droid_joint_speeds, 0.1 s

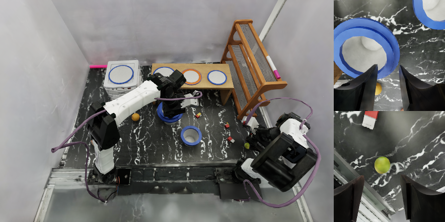R joints -44 74 42 -64 -24 -104, 149 -397 69, 23 36 -90, 84 -54 1, 59. L joints -46 111 102 -66 13 40, 269 1 156, 2 -33 -94, -100 -3 -1, 31. Camera -122 11 846, 51 2 -86, 0 -100 -2

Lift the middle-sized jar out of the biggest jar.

[0.00, 0.00, 0.00, 0.00, 0.00, 0.00, 0.34, 0.01, -0.02, -0.27, 0.24, 0.00, 0.01, 0.67]
